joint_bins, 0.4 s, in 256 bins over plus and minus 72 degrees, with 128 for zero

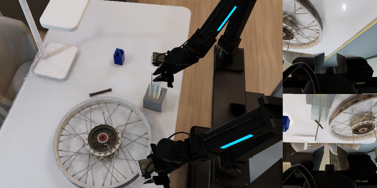R joints 43 82 32 0 26 28, 290 -80 250, 70 10 -71, -11 99 3, 25. L joints 11 67 16 6 -8 -11, 274 332 239, 63 29 -72, -41 91 0, 25. Camera 246 607 1218, 8 -52 -85, -99 -15 0

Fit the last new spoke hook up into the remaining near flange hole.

125 133 120 140 130 131 79 128 128 128 128 128 128 80
